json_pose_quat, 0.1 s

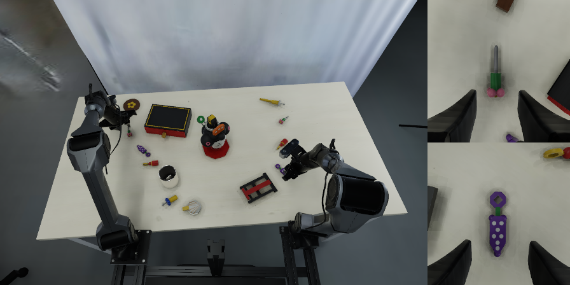R 238 -309 69, 27 14 -95, 60 -80 6, 49. L 482 376 70, 20 -6 -98, 32 -94 12, 35. Camera -161 4 934, 53 -2 -85, -5 -100 -1
{"right": {"position": [0.238, -0.309, 0.069], "rotation": [0.023, -0.935, -0.318, -0.154], "gripper": 0.049}, "left": {"position": [0.482, 0.376, 0.070], "rotation": [0.045, 0.980, 0.166, 0.097], "gripper": 0.035}}

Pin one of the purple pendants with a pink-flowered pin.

{"right": {"position": [0.235, -0.311, 0.066], "rotation": [0.052, -0.937, -0.317, -0.135], "gripper": 0.048}, "left": {"rotation": [0.046, 0.980, 0.166, 0.096], "gripper": 0.034}}
